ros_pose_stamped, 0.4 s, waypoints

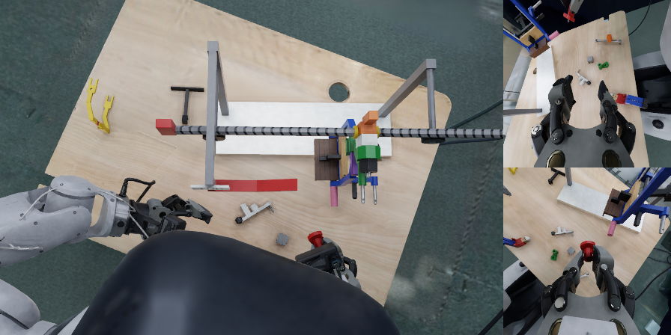R 239 -110 160, 63 50 -59, 67 -73 10, 16. L 190 110 140, 23 -86 -45, -94 -7 -34, 44. Camera 193 9 1092, 15 6 -99, 37 -93 0
right_pose: {position: {x: 0.2388, y: -0.1097, z: 0.1600}, orientation: {x: -0.823, y: -0.345, z: -0.436, w: 0.120}}
right_gripper: {position: 0.0159}
left_pose: {position: {x: 0.1905, y: 0.1097, z: 0.1401}, orientation: {x: 0.560, y: -0.641, z: 0.470, w: 0.234}}
left_gripper: {position: 0.0438}

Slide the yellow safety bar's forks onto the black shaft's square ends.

right_pose: {position: {x: 0.2730, y: -0.1430, z: 0.1599}, orientation: {x: -0.691, y: -0.383, z: -0.610, w: -0.055}}
right_gripper: {position: 0.0000}
left_pose: {position: {x: 0.2149, y: 0.1946, z: 0.1374}, orientation: {x: 0.468, y: -0.809, z: 0.356, w: 0.014}}
left_gripper: {position: 0.0350}
